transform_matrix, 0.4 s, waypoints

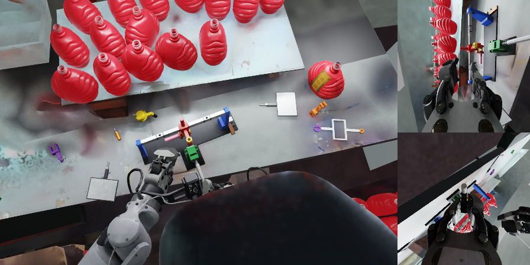R 301 -27 67, 46 67 -58, -13 70 70, 17. L 389 52 207, 76 -53 -38, -48 -4 -88, 24. Camera 163 35 1042, 31 -8 -95, -26 -97 0
right matrix: -0.877 -0.131 0.463 0.301 0.246 0.704 0.666 -0.027 -0.413 0.698 -0.585 0.067; gripper: 0.017
left matrix: -0.447 -0.475 0.758 0.389 -0.848 -0.044 -0.528 0.052 0.284 -0.879 -0.384 0.207; gripper: 0.024

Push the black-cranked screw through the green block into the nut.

right matrix: -0.875 -0.132 0.465 0.309 0.248 0.703 0.667 -0.026 -0.415 0.699 -0.582 0.068; gripper: 0.000
left matrix: -0.446 -0.477 0.757 0.389 -0.849 -0.043 -0.527 0.052 0.284 -0.878 -0.386 0.207; gripper: 0.025
